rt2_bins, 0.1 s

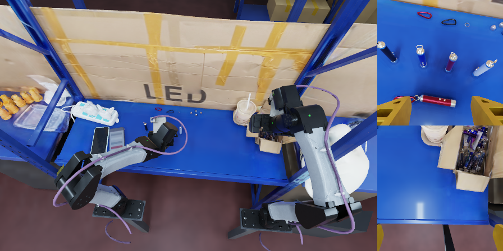R 273 -253 313, 44 1 -90, 0 -100 -1, 93. L 319 159 130, 75 6 -66, 14 -99 7, 49. Camera -158 23 967, 53 2 -85, 7 -100 2

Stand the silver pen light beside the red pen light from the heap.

0 128 128 128 128 128 128 0 117 142 127 126 149 125 119
